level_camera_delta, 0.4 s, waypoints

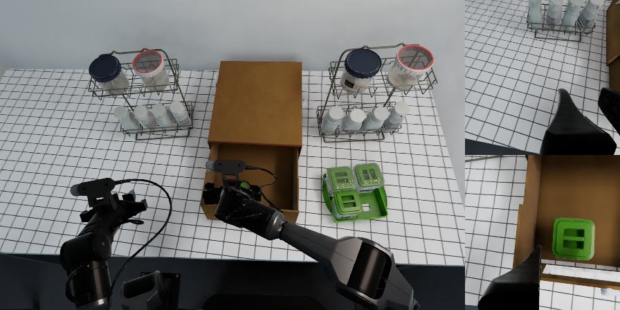R -70 751 270, -10 89 45, 99 13 -4, 87. L -330 661 233, -12 71 69, 99 1 17, 35. Camera 915, -8 89 45, 100 9 0

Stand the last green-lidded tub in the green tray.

R502580534492506485501 L500500500500500500499
